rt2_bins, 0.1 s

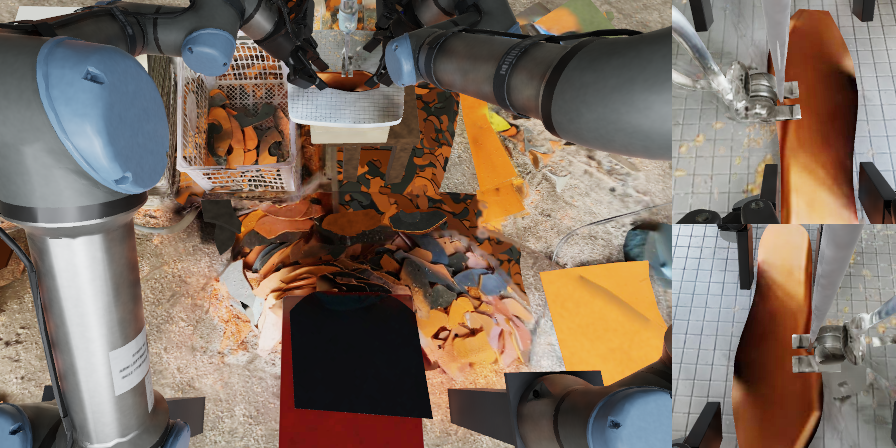R 697 -98 25, 1 56 -83, 100 -1 0, 87. L 686 -2 14, -4 -60 -80, -100 6 0, 43. Camera 74 -9 758, 35 -2 -94, -2 -100 1

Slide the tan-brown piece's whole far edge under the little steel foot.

0 129 128 128 128 128 128 1 128 130 128 128 128 128 159
